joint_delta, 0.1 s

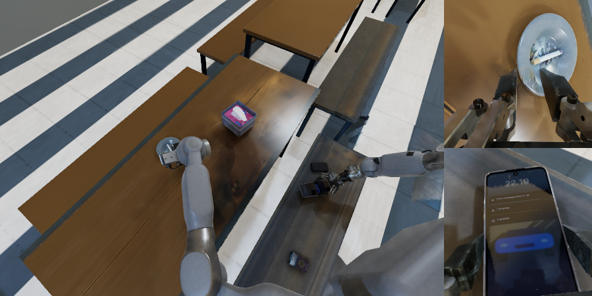R joints -15 30 -80 64 49 30 -27, 364 -296 38, 25 67 -70, 94 -35 0, 81. L joints -11 -53 37 -62 -146 -16 -64, 759 350 375, 55 15 -82, 83 -15 53, 25. Camera 232 401 1225, 46 -26 -85, -49 -87 0

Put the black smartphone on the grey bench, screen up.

R500500500500500500500459 L501505499503496526509501
